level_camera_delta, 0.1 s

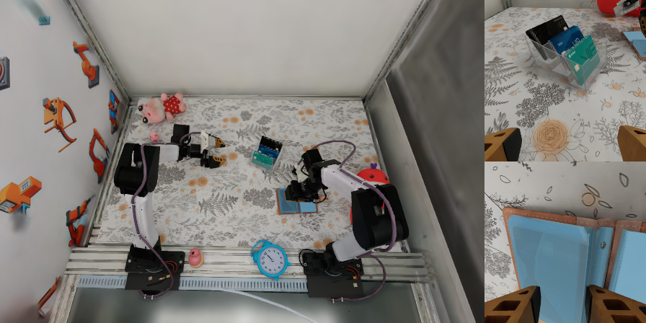R 181 921 345, -37 93 -5, 93 38 4, 31. L -91 882 530, 96 27 7, 8 -2 -100, 66. Camera 946, -1 87 48, 100 1 0

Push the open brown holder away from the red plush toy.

R486499502502502500499 L500500500500500500501
